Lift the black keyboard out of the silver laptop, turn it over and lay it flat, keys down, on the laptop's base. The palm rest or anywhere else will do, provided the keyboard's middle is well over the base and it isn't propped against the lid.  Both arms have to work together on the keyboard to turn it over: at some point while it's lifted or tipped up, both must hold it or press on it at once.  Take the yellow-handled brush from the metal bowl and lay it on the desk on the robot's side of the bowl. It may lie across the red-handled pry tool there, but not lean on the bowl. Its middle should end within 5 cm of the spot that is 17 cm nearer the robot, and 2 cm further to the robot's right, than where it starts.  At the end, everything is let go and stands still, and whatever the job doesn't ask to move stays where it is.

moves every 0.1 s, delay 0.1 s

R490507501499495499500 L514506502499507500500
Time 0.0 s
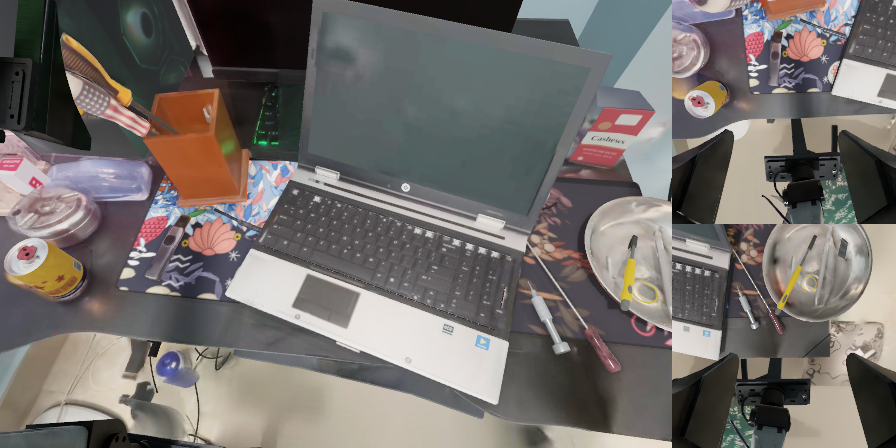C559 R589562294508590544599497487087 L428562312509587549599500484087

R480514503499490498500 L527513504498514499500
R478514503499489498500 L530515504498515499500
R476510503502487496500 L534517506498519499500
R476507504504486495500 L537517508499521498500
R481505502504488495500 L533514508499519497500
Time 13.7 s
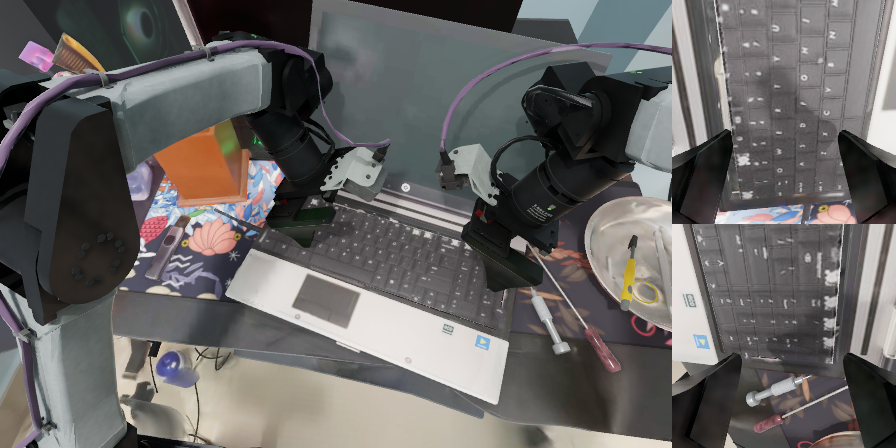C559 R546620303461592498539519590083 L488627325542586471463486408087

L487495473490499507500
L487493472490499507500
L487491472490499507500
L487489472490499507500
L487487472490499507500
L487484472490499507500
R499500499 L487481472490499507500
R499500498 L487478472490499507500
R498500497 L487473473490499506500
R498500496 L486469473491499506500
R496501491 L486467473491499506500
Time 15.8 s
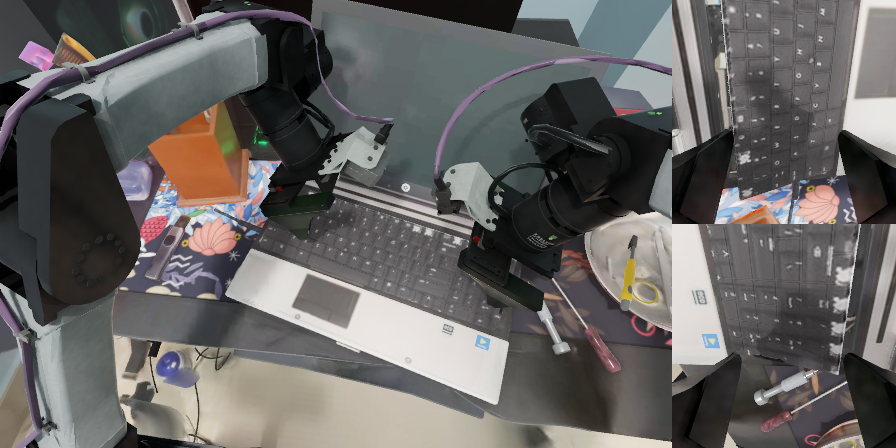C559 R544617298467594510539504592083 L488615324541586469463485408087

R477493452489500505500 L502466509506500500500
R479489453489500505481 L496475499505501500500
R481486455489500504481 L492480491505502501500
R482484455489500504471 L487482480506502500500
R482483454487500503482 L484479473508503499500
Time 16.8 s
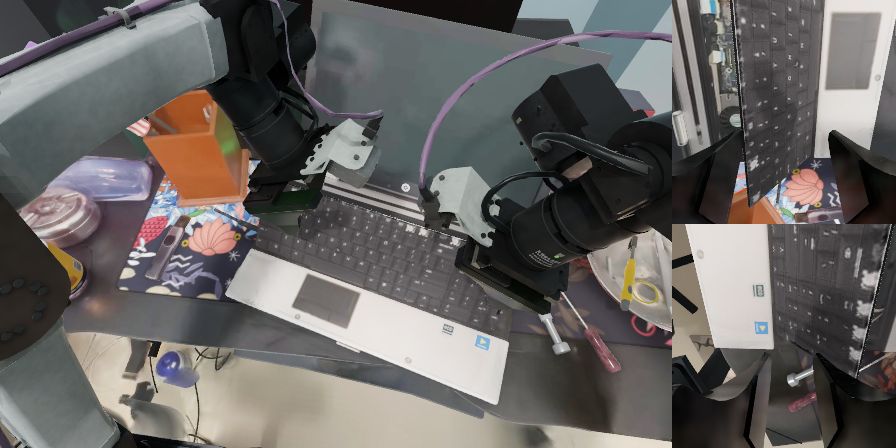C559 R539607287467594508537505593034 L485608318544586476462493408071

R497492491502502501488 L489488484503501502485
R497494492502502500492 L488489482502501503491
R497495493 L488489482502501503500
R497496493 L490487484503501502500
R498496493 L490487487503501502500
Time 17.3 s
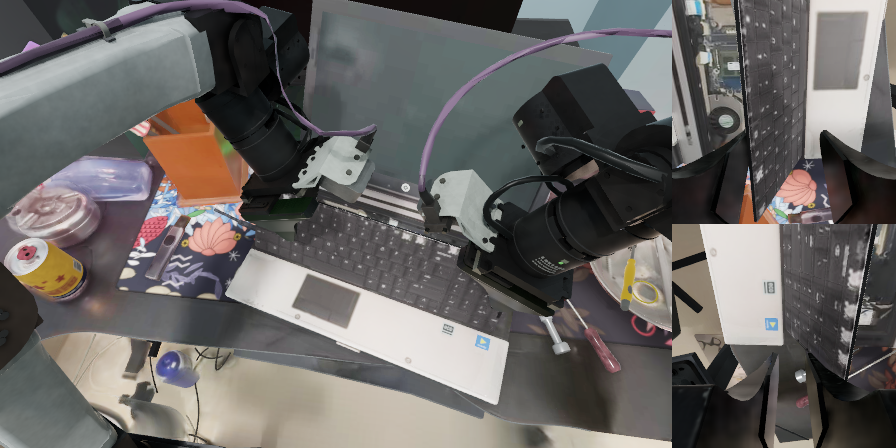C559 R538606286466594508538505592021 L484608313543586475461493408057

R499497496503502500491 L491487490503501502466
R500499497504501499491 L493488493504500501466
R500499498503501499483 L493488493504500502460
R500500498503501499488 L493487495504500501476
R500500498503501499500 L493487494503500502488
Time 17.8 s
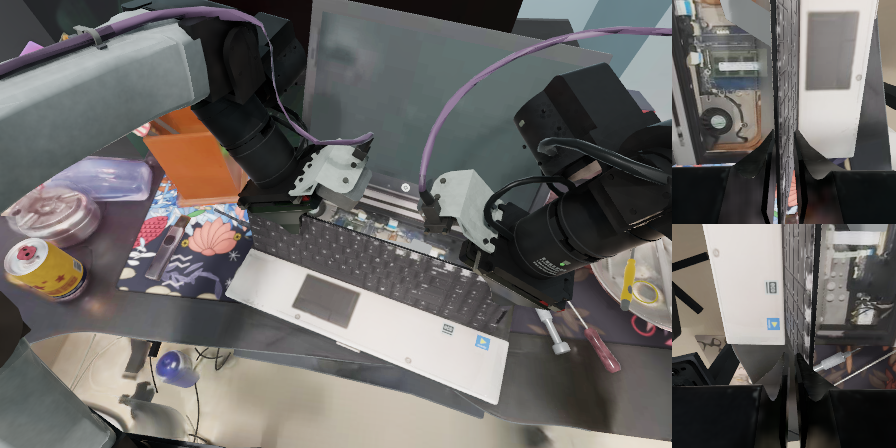C559 R538605284466594507538507592000 L483608311543586474462491408004

R501500502505501499500 L495489498505502501500
R501501502505501498500 L495488499505502501500
R501500502505501498500 L495488499505502501500
R501500502505501499500 L495488499505502501497
R501500502505501498500 L495488499505502501497
R501500502505501498500 L495488499505502501497
R501500502505501499500 L495489499505502501497
R501500503505501498500 L496490499505502501497
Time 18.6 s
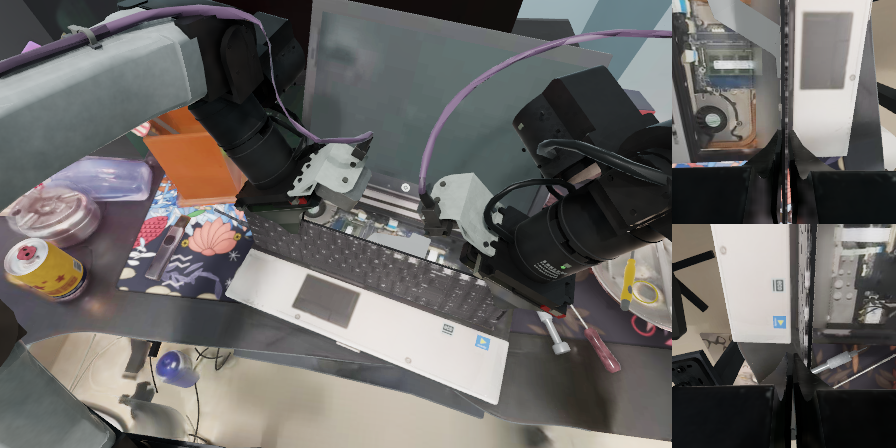C559 R538605284466594506538508592000 L482607311543587475462493408004

R501501503505501498500 L497493498503502500497
R501500503505501498500 L499495497
R501500503505501498500 L500496496
R501501503505501498500 L500496496
R501500503505501498500 L500496497
R501500503505501498500 L500497496
R501500503505501498500 L500496496
R501500503505501498500 L500496497
R501500503505501498500 L500497496
R501501503505501499500 L500497496
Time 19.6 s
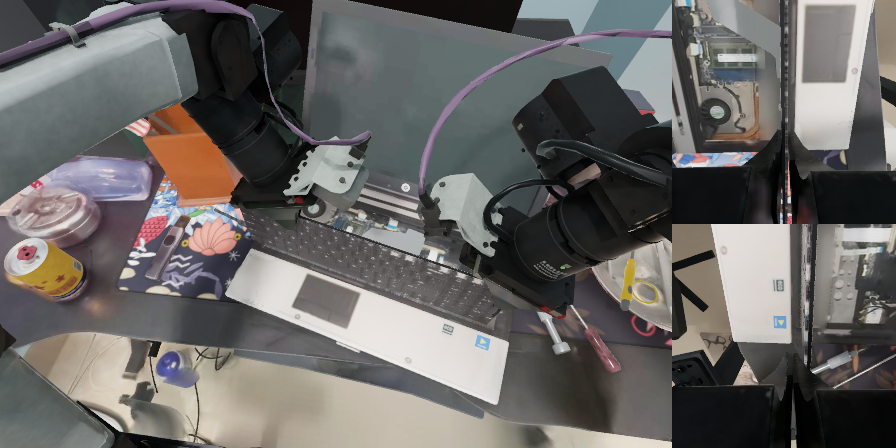C559 R538605284466594507538507592000 L482606312542588477462494408004

R501501503504502499500 L500497496
R501501503503502499500 L500497496
R501501503 L500497496
R501501503 L500497497
R501501504 L500498497
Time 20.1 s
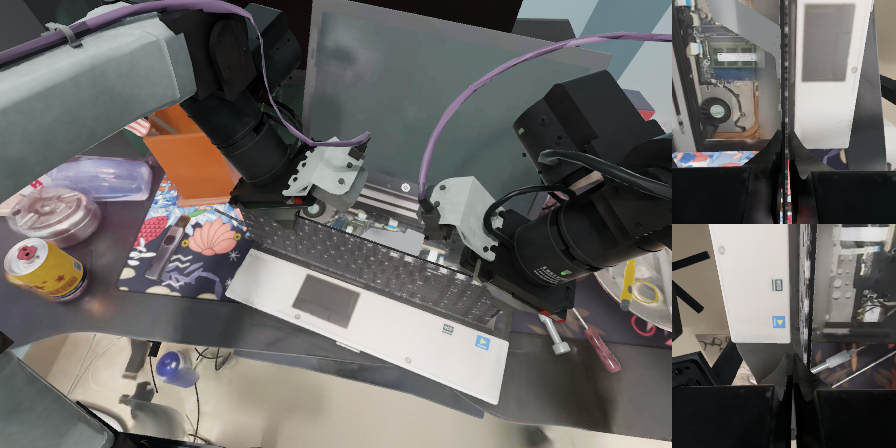C559 R538605283467594509539505592000 L481606312542588478461495408004

R501501504 L501498497
R501501504 L501498497
R501501504 L501498497
R501501504 L501498497
R500500504 L501498497
R500500504 L501498497
R500500504 L501499497
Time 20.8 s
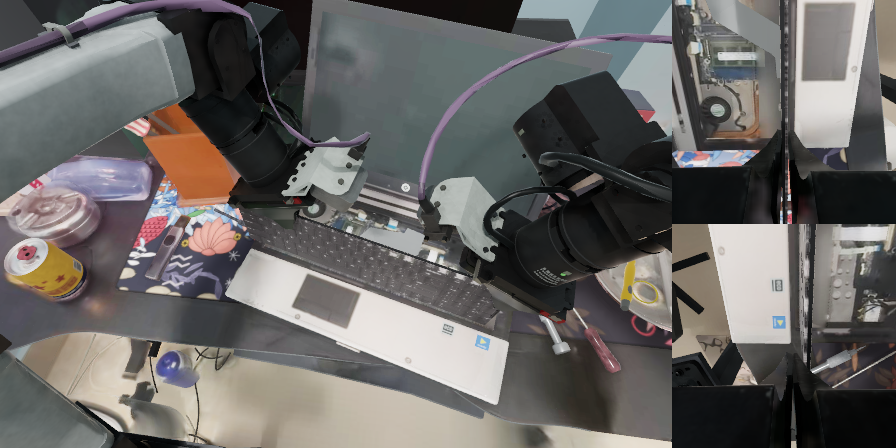C559 R538605283467594509539505592000 L481605312541588478461495408004

R500500504 L501499497
R500500504 L501499497
R500487502501500500514 L501499497
R500473501500500500506 L501499497
R501467501500499500508 L501499497
R501465501 L501499497
R502480496498499500518 L501500497
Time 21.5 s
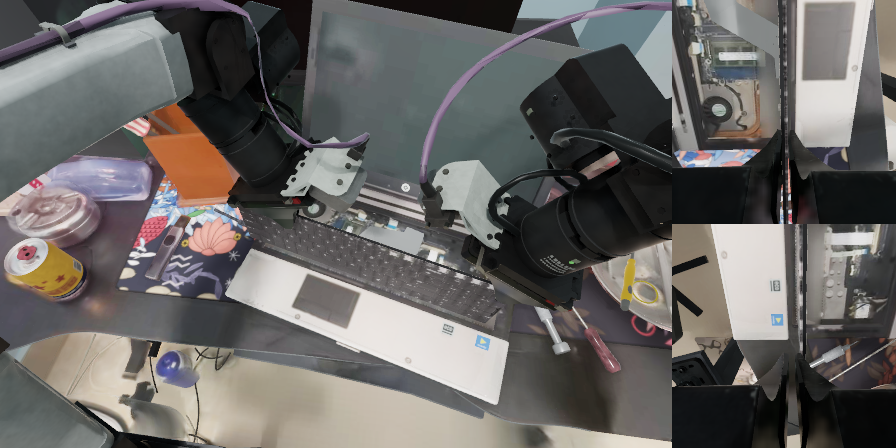C559 R537598285467593513540501592009 L481605312542588478460496408004

R503490495497499499514 L501500497
R503496492495499499528
R503496493496499499520
R502496494496499499522
R502496495496499499510
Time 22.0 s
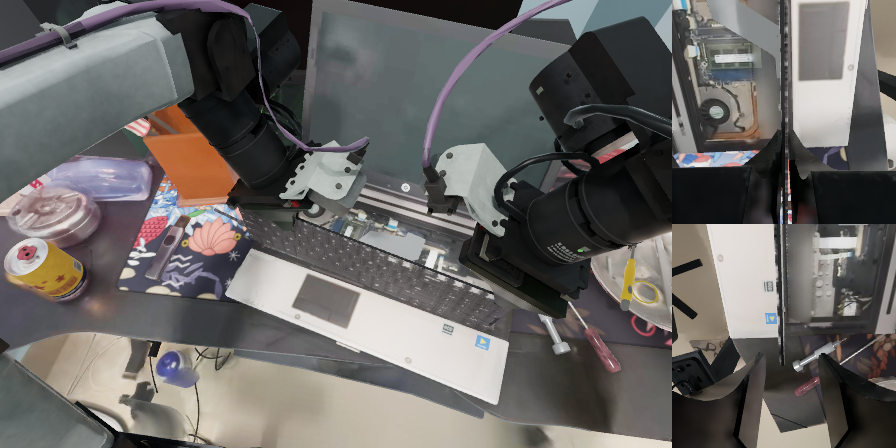C559 R537596286467593515540500592046 L481605311541588477459495409004

R502499494496499500506
R502502494496499500500
R501509494496499500500
R501514493496499500500
R501516493496499500500
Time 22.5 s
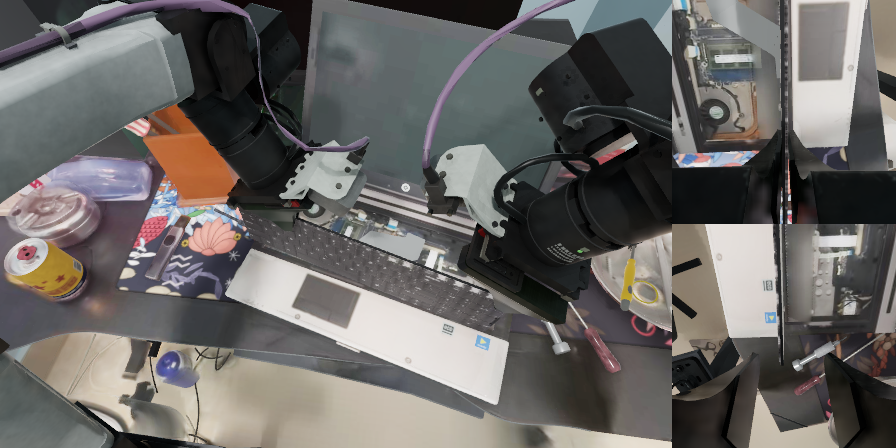C559 R538599285468594513540501592052 L482605310542588477459495409004

R501513495497499500492
R500510498499499501492
R500510498499499501494 L500500502
R500510497 L500500502
R500508497 L499500502
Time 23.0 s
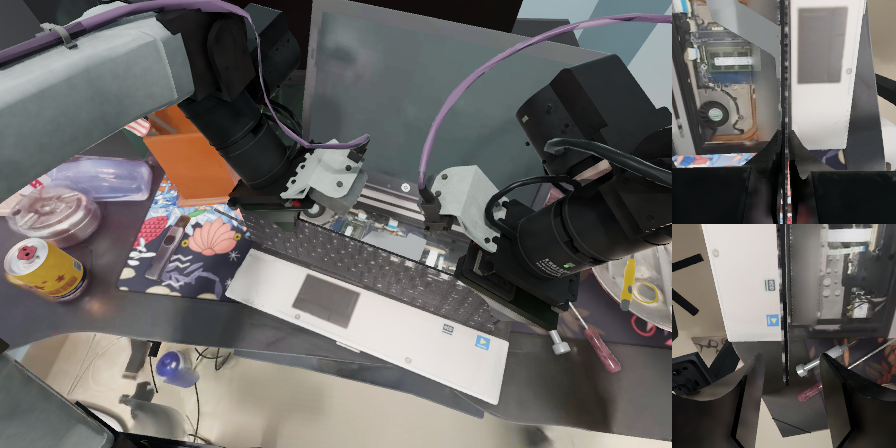C559 R538603285468594512540502592044 L482605310542588476460495409004

R500508497 L500500502
R500505497 L500500502
R500502497499499501460 L500500502
R500500497499499501460 L500500502
R500500496498499501475 L500500502
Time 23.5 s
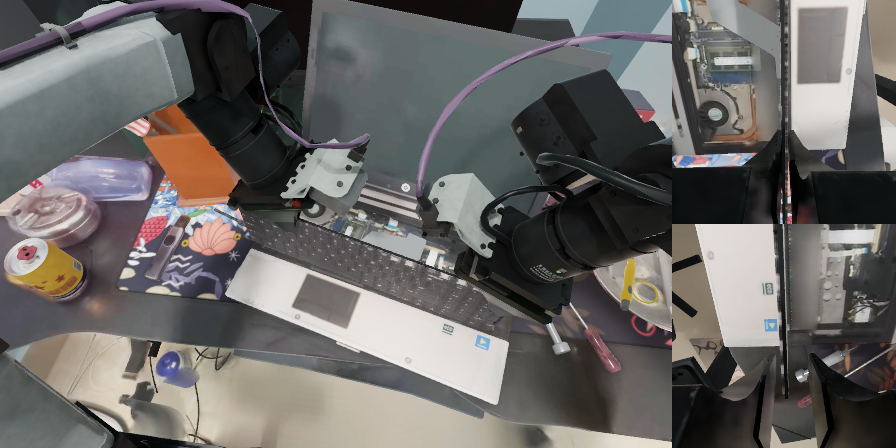C559 R538605285468594513540501592005 L482605310542588477461495408004

R500499496
R500499496
R500499496
R500499496
R500499496
R499499496
R500499496
R500499497
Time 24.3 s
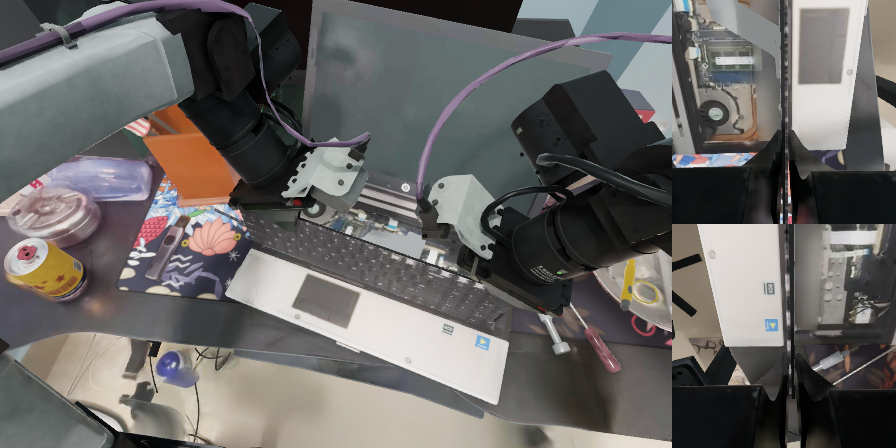C559 R538605285468594512539501592005 L482605310542588477461495408004

R499499497
R500499498
R500499498
R500499498
R500499498
R500499498
hold
R502492500506500497507 L502493502507500497507
R505484502514500494500 L504486503514500494500
R507481503520500491500 L506484505521500492500
R509483504522501489500 L507484507524499491500
R509492509523502488500 L508492513525499491500
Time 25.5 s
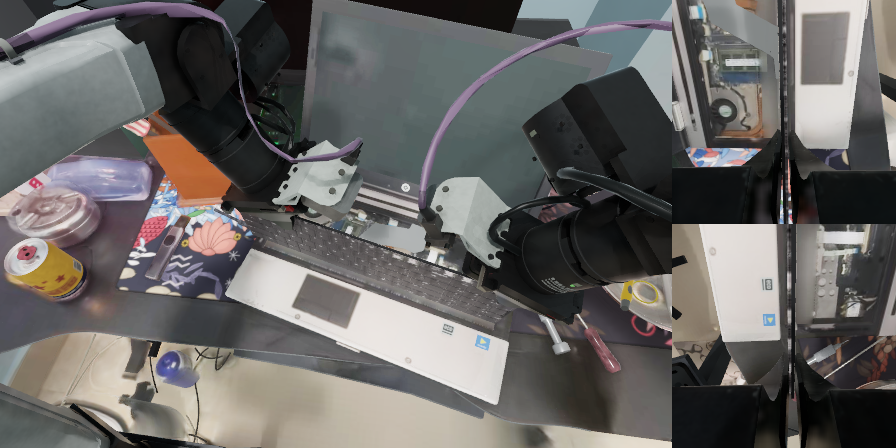C559 R538600283471592524537488592005 L482600308548587487459509409005

R509499513523503488500 L508499519526498491500
R509501516524503487500 L509501522527498490500
R509499518526504487500 L509498525529497489500
R509496520528504487500 L509495527531497489500
R510495521529504487500 L510492529532497488500
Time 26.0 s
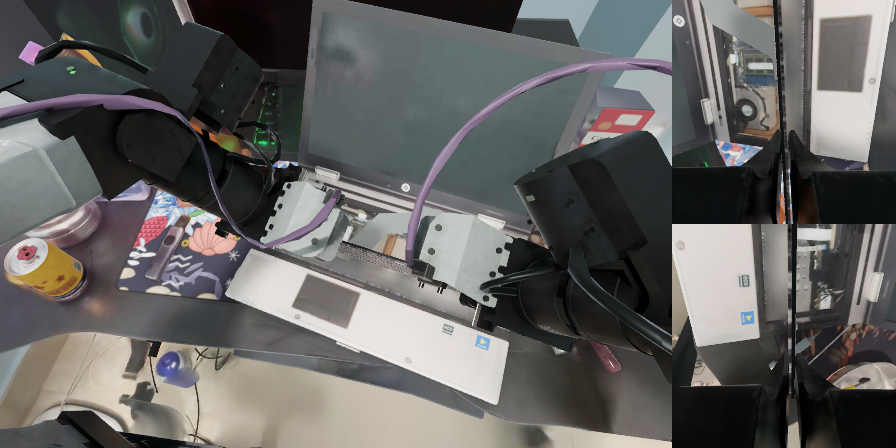C559 R539601283480586546533462586004 L483601308557582507461534415005

R510493521529505487500 L511491530531497488500
R510492521529505487500 L511489530531496488500
R509490521528505488500 L510486530530496488500
R509488520527504488500 L510484529530496488500
R508486520525504489500 L509482529528496489500
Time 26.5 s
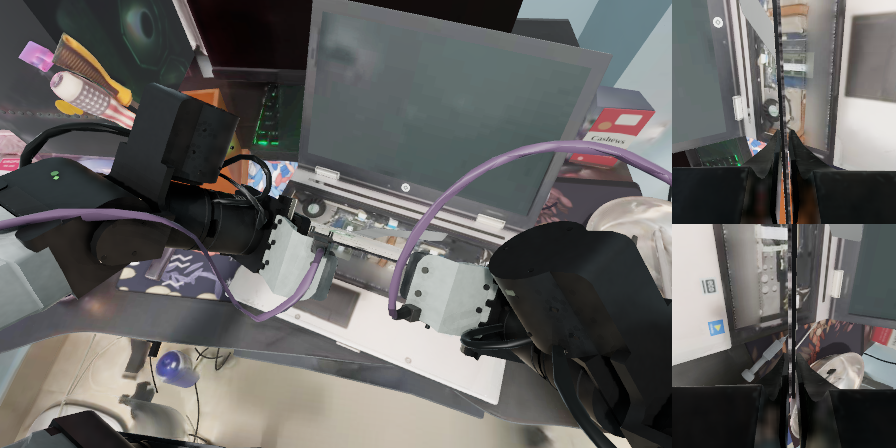C559 R540603286489572568526436572005 L484603310566570527467560427005

R508486518523504490500 L509481528526496490500
R507486516519504492500 L508480526522497491500
R506486514516504493500 L507480523520496492500
R505492512513503494500 L506486520516496494500
R504498510511503495500 L504493518514496495500
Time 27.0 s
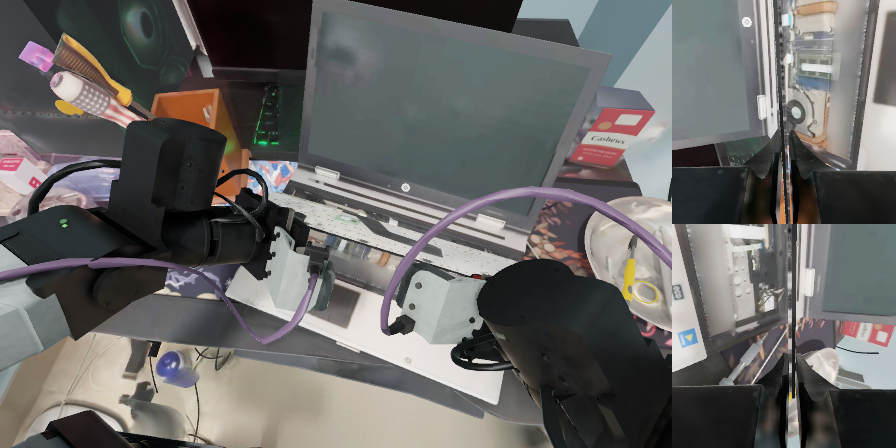C559 R541603288494564576523426564004 L485603312570563535470570435005

R503509508509503496500 L504503517512496496500
R503516507508503496500 L504511516511497496500
R503519507508503497500 L504514515511497496500
R503518507507503496500 L504514516510497496500
R504512507507503496500 L504508517510497496500
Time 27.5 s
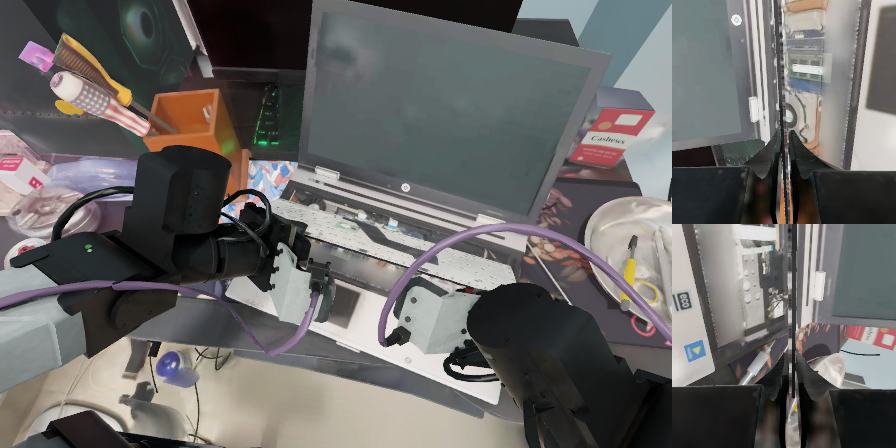C559 R541611288493563578523425562004 L485611312570562536470571436005

R504507507507503496500 L505503517510497496500
R504503507507503497500 L504500516510497496500
R503503506507503497500 L504499516510496496500
R503503506506503497500 L503499515509496496500
R502504505505503497500 L502500514508496497500
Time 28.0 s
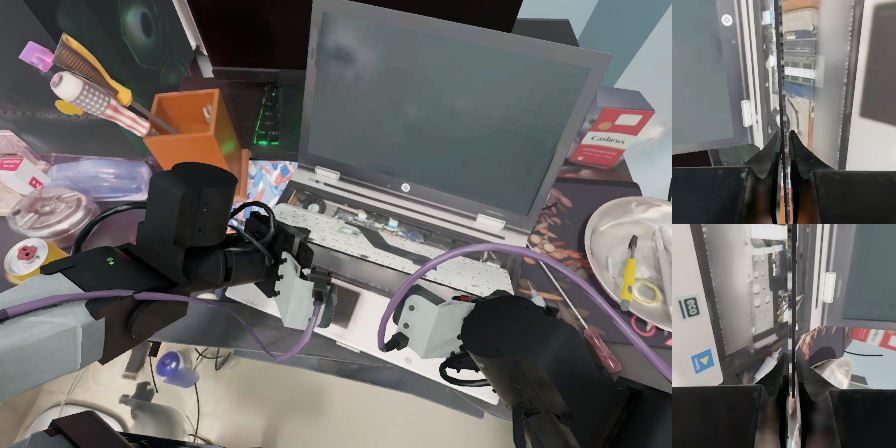C559 R542614289494561579523424560004 L485614313571560538471573438005

R502505504504502497500 L502501513507496497500
R502506503504502498500 L502502511506497498500
R503506505504502498514 L502502513506497498514
R504506507503502498510 L503502514506497498509
R505504512503502498520 L504502517506497498519
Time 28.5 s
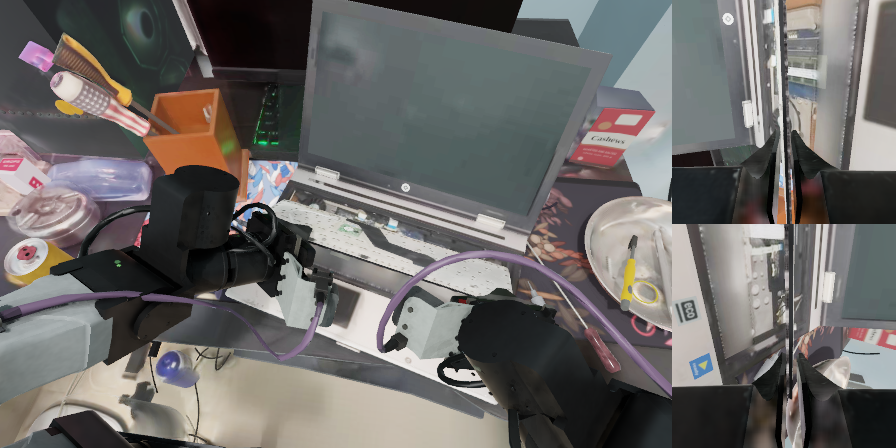C559 R542617289496560580521423560018 L485616314570560538471573438017

R504499516504501499512 L506499520507496497512
R505498520504501500519 L507498523507496496519
R503497521504499501511 L508496525507496496512
R501500521504499501512 L508496527508496496512
R498502520505498502506 L510495528509497495506
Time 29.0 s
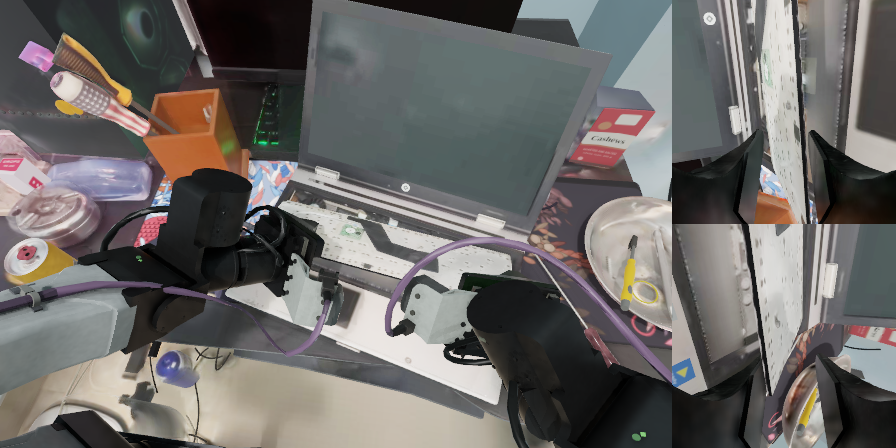C559 R546618294499561579522423560040 L486621315569563536469571437040

R493504511505498502500 L508492523509497495500
R491503504505498502500 L505489517510496494500
R488501493506499502500 L500486507510496494500
R485501484506500502500 L495489497509496494500
R485501476505502501500 L491490490508496495500
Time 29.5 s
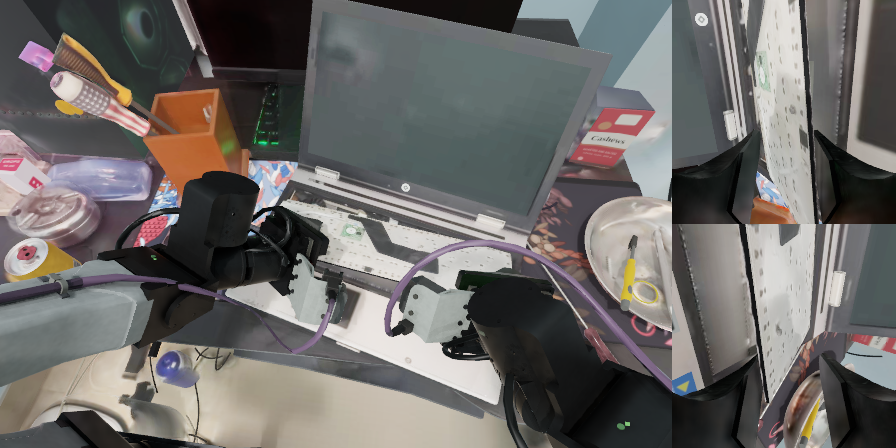C559 R543621292495562579518423561044 L486624315569562537469572438043

R491497476505505502500 L492486490508496495500
R499498479504507501500 L494487493508496495500
R504499482502508500500 L494489493505495497500
R506500485500508500500 L493492494502495498500
R505499487499507500500 L493492496501494498500
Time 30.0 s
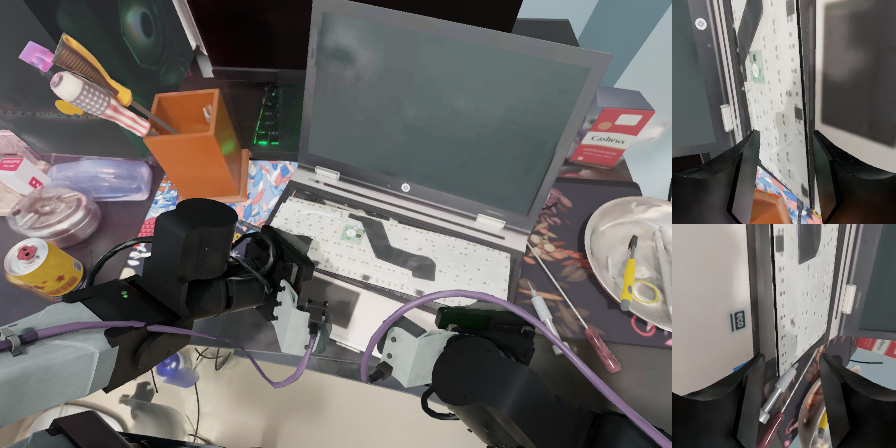C559 R538621284492561579519423561044 L484621308571559538469574441043

R503496490500506501500 L493494497500494499500
R501493492501505501500 L492499495498494500500
R499492493501505502500 L492502495498494500500
R498492494501505502500 L492501496498494500500
R498491494501505502500 L493500496498494500500
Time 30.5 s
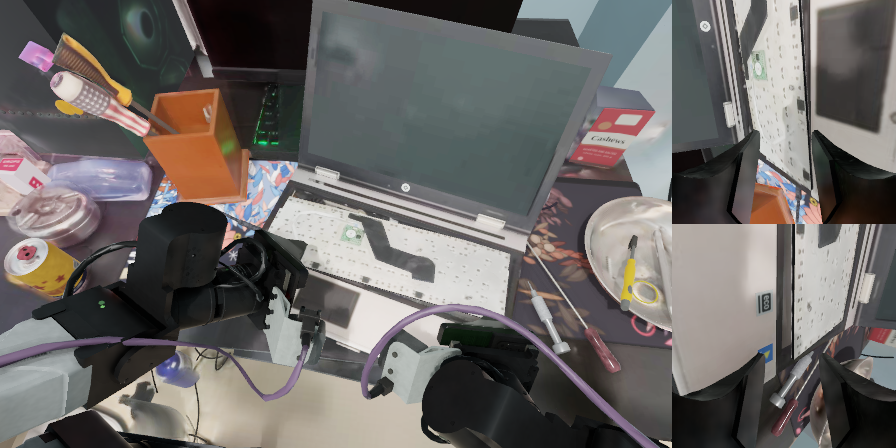C559 R538622279494564577521426564044 L482618305571560537469574440043

R498491497502504501500 L494502498499494500500
R500491500503504501500 L496501501500494499500
R500491503504504501500 L496501504500494499500
R500491503504503501500 L497501506501493499500
R500491503504503501500 L497500506501494498500
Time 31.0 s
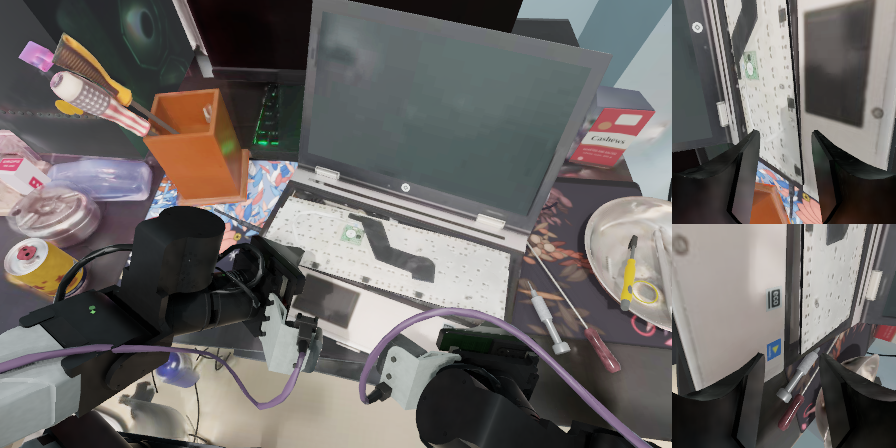C559 R538622278494565576522427565044 L481619303570562535468571438043

R500491503504503501500 L498499507502494498500
R499491504504503501500 L498499507502494498500
R499491504504503501500 L498499507502494498500
R499491504504503501500 L498499507502494498500
R499491504504503501500 L498499507502494498500
R499491504504503501500 L498499507502494498500
R499491504504503501500 L499498506502495498500
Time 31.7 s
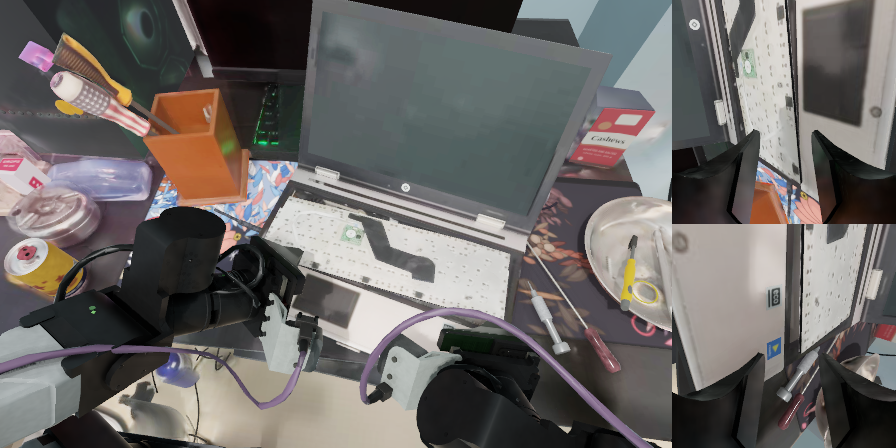C559 R538622277494565576522427565044 L480620303569563536469571437043

R499491504504503501500 L500496506503496497500
R499493503503502500500 L502494506503498497500
R500496501 L503494506503499497500
L503493506504499497500
L503493506504499497500
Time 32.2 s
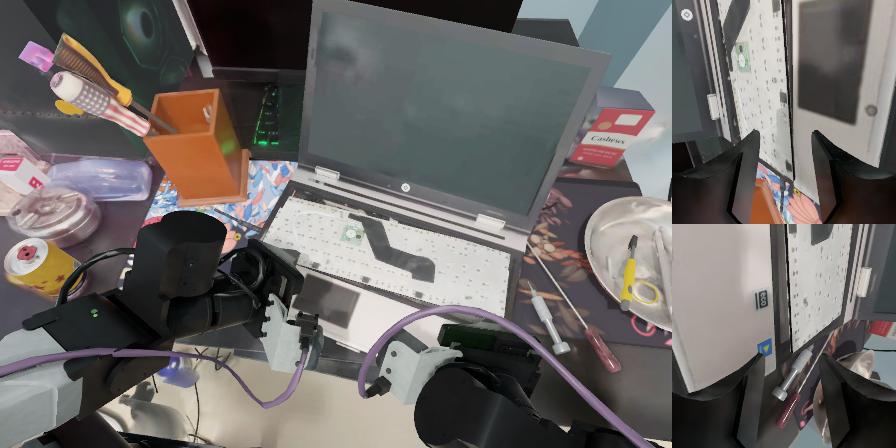C559 R538620278496563577524425562044 L480621303568563538470570435043

L503493506504499497500
L503494505503499498500
L503494505503500498500
L503494505503500498500
L503494505503500498500
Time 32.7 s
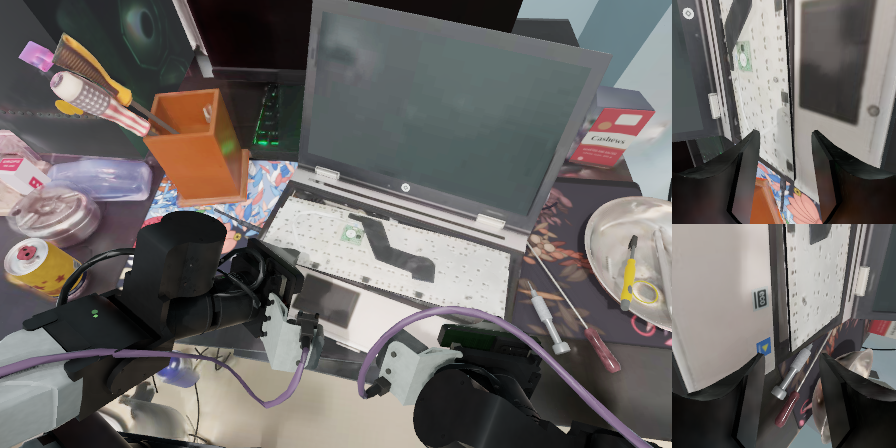C559 R538620278496563578524425562044 L480621303568563538471571435043

L503494505503500498500
L503494505503500498500
L503494505503500498500
R504491502498507503500 L499483505501499499500
R509482503496513507500 L494473505499499501500
R514475505495519510500 L490464505497498503500
R520476504493522510500 L488460504496498504500
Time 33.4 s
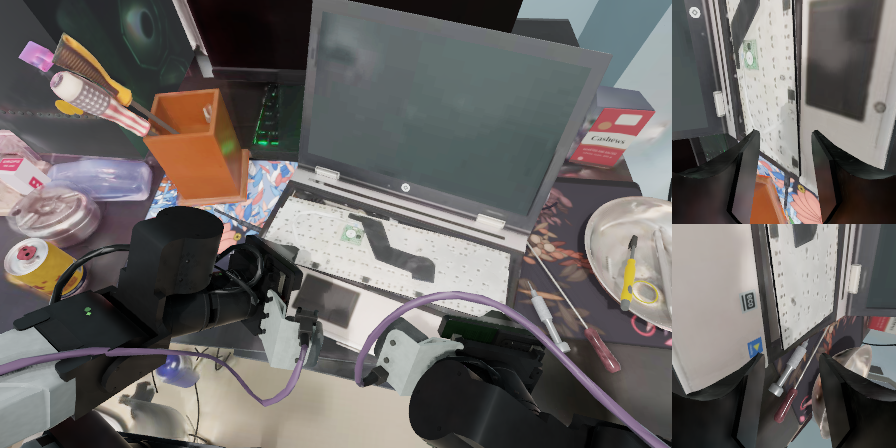C559 R537614280499563578534427559044 L479614305568562540473572436043

R524481501491523510500 L486468498493499506500
R525485499490523510500 L483477494491500508500
R524493498488522511500 L483482492491501508500
R523500497487521511500 L484483492491501507500
R523506497487521512500 L485486491491502507500
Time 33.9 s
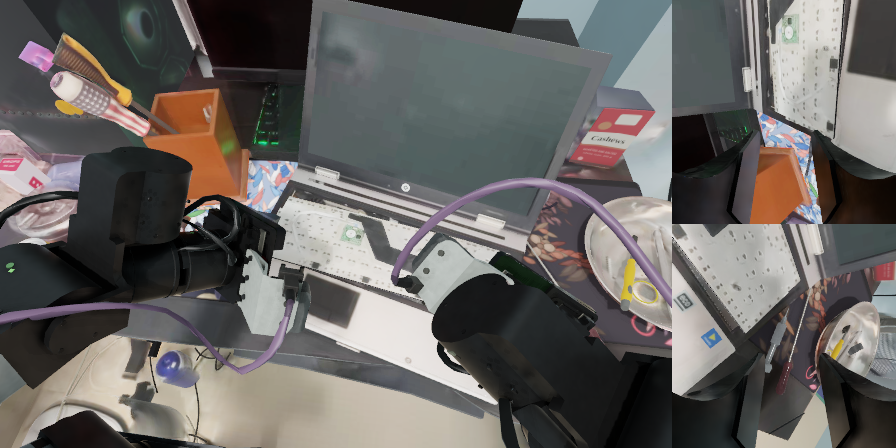C559 R546603284514568572561436548044 L475602307562567540472567431043

R522508498487521513500 L486486492492502506500
R522508499488521514500 L487488492491502506500
R522508501489521514500 L487490492491502506500
R522507502489521515500 L487491492491502506500
R522507503489521516500 L487491492491502505500
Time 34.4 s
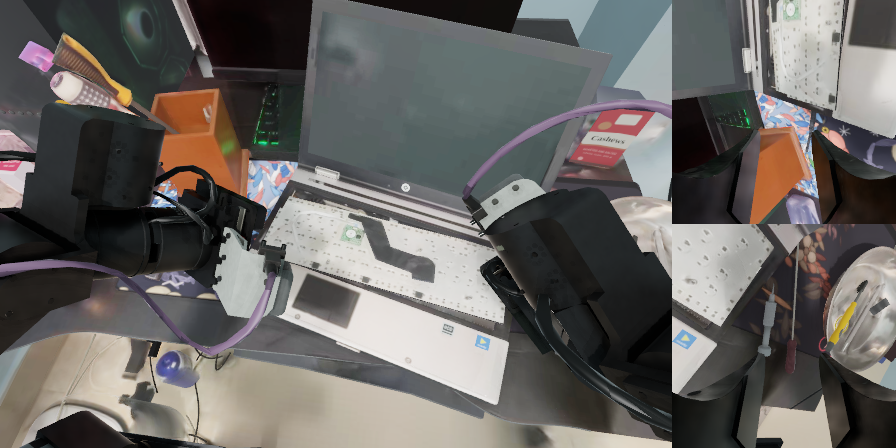C559 R557603287525577559581450530044 L470596308557573538470562427043

R522507503489521516500 L487491492491503505500
R522507503490520517500 L488491493491503505500
R521508503490520517500 L489492492491503504500
R521507504490520517500 L489493491491503504500
R519507504490520517500 L490494491492503503500
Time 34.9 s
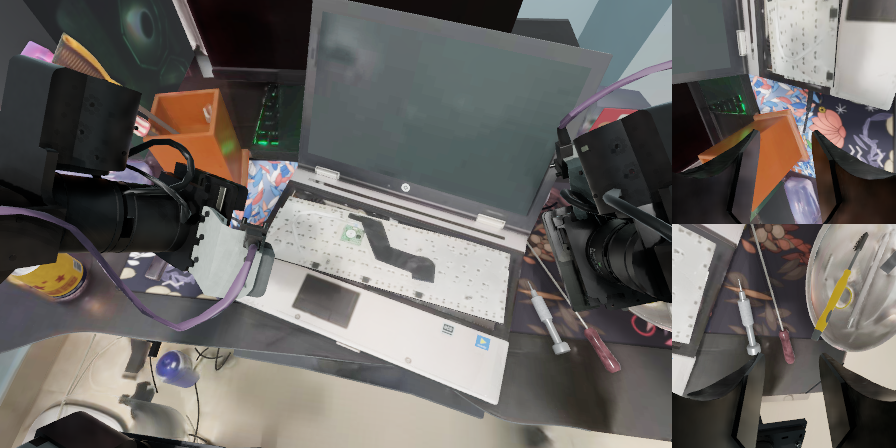C559 R570603292530585543594465505044 L465592308552578535468556423043

R518506504491520518500 L491494491492503503500
R517506503491520518500 L493495491493503502500
R516506502492520518500 L494495492493503502500
R514507501492519517500 L496497492494503501500
R512507500492519517500 L498497492494503501500
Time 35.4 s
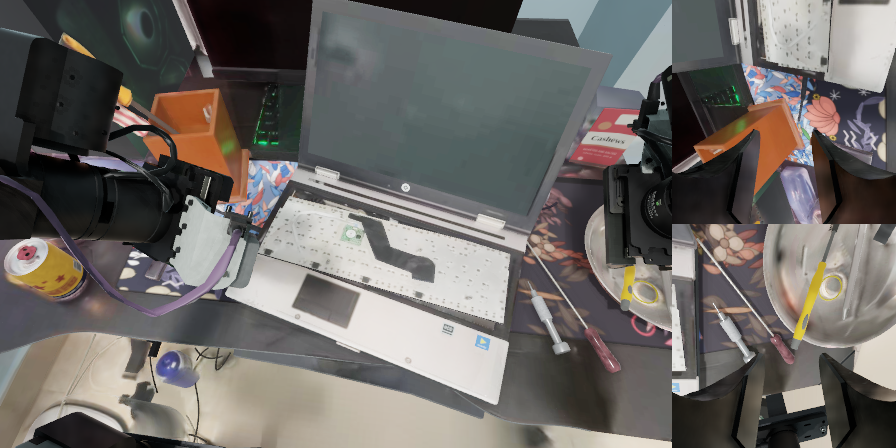C559 R581603297527592528595479478044 L461590308550581532467552421043

R510509500492519517500 L499498492495503500500
R509511500492519517500 L500498493495503500500
R506515498493518516500 L500498494496503500500
R503516497493516515500 L500498494496503500500
R500516496494513514500 L501498494496502499500
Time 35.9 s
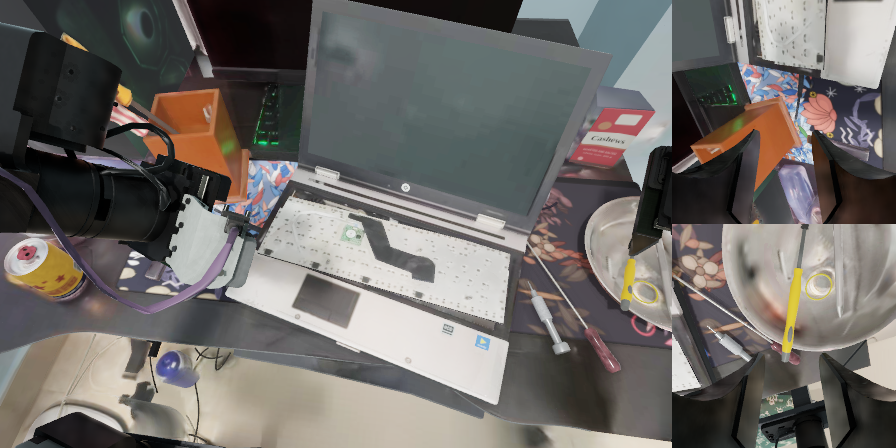C559 R589606299521596516589488456044 L461590308549582531466551421043

R497511497496508512500 L501498495496502499500
R496510496497507511500 L501498495496502499500
R496509497497506510500 L501498495496502499500
R498511497497507510500 L501497495496502499500
R498512497497507510500 L501497495496502499500
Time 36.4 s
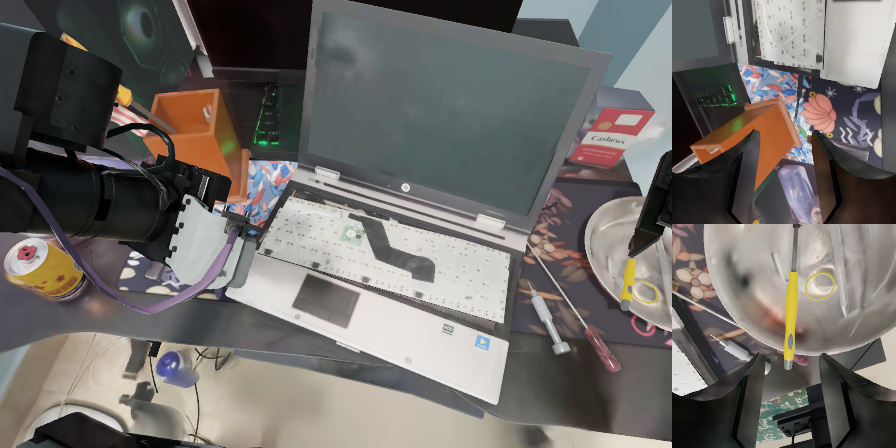C559 R591609300517598512585491448044 L461590307549582530466550420043

R498512497497507510500 L501498495497502499500
R497510498497506510500 L500500495497502500500
R496508498498505509500 L500500495497502500500
R495506498498503508500 L500499495498502500500
R494504497499502507500 L500499496498502500500
